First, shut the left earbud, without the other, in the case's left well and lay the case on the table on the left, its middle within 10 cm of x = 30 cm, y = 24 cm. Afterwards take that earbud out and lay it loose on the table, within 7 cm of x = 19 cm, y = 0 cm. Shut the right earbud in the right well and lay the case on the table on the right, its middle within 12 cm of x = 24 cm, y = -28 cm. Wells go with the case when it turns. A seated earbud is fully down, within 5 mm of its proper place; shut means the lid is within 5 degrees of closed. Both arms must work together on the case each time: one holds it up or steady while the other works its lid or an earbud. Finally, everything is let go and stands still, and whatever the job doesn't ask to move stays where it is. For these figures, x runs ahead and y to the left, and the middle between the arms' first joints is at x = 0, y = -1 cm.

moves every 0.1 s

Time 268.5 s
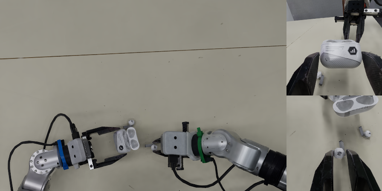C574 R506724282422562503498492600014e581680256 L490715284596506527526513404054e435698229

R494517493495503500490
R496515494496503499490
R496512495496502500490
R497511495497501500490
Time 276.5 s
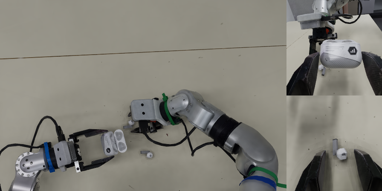C574 R492735299427567487483501598030e557688272 L483714282596506527526513404054e433696227

R500500501500500500476
R500500501500500500486
R500500500500500500494
R500500500500500500494
R500500500500500500494
R500500500500500500504
hold
R509488499503500498500
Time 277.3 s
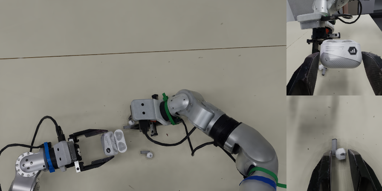C574 R493735299428568487483501599018e558687272 L483714282596506527526513404054e433696227

R518477499505500495500
R519473498506500495500
R515470493508500494500
R516468489510501492500
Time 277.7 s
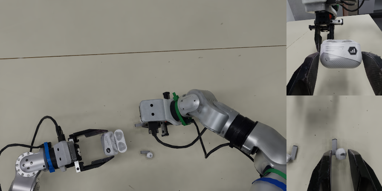C574 R501727299434575494484493598018e565680271 L483714282596506527526513404054e433696227

R515471490510501492500
R513471485510501492500
R514470483511501491500
R513474484510502492500
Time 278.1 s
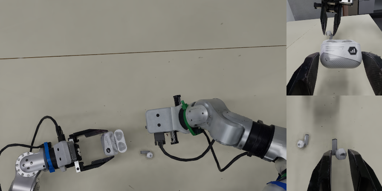C574 R507716295443582506484481597018e572671269 L483714282596506527526513404054e433696227

R510475480510501491500
R509474477511502490500
R508478481509502491500
R499483480510502489500 L512503502
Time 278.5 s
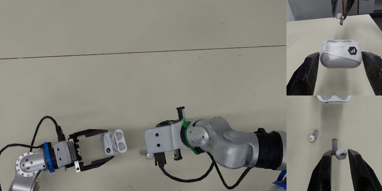C574 R509708288451585518482470594018e572665270 L483714283596505528527512404054e433696227

R491484481512503488500 L523505504
R492489484509502490500 L522505503
R506498492503503492500 L523501503
R510500504501504496500 L523499504
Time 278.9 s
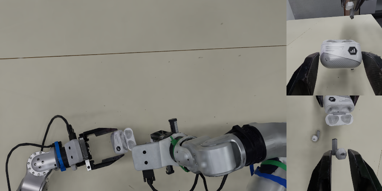C574 R506704283460588526480463591018e562665276 L489715284596506528528511405054e435698228

R502500501e505487497 L525498503
Re506485496 L519498502
R499500502 L514494501
R499503500 L512491501
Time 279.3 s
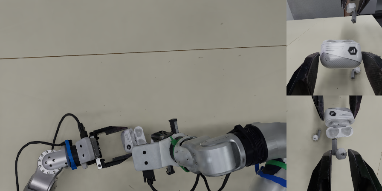C574 R506704283460588526479464591018e562662276 L494715285596506528528511405054e436699229

R500500502 L511489500
R500499502e505485495 L510490500
Re506482495 L509491500
L509491501
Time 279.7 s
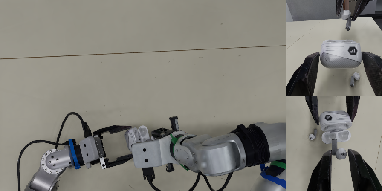C574 R506704284460587528480462591018e564658275 L497712285596506528528511404054e435699229

R500503497 L509491501
L507492500
L505495500
Re503491497 L504496501
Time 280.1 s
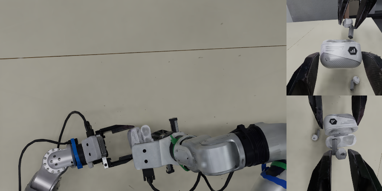C574 R506704283460588526480464591018e564658275 L498711284596506528527511404054e435698230

Re502492497 L503497501
L503497501
L503497501
L503497500
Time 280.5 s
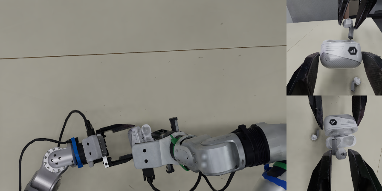C574 R507704284460588527480464591018e564656274 L498710285596506528527512404054e435698230

L502499500
hold
hold
hold
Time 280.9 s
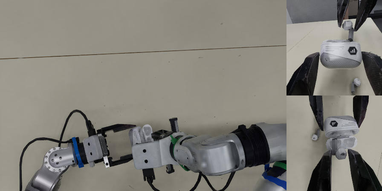C574 R507704283460588526480464591018e564656274 L499710285596506527526512404054e435698231

hold
R499501501500499501500
R498503501499498502500
R497503502
R496502502
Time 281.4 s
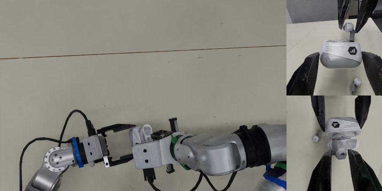C574 R506705283459588524479465591018e565657274 L499710285596506527526512404054e435698231

R495502501
R495503500
R497503500
R499503500e499497500
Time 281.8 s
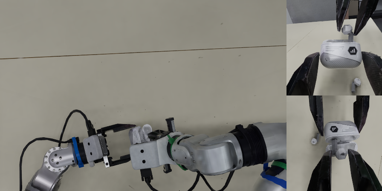C574 R505706284458587525479464591018e564657275 L499710285596506527526512404054e435698231

Re500496499
hold
hold
hold
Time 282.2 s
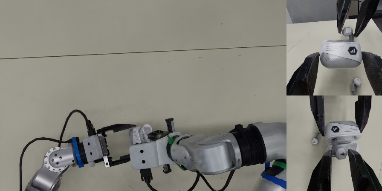C574 R504706283458587525479464591018e564657275 L499710285596506527526512404054e435698231

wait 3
R502502498
R503504497
R504506495
R503506495
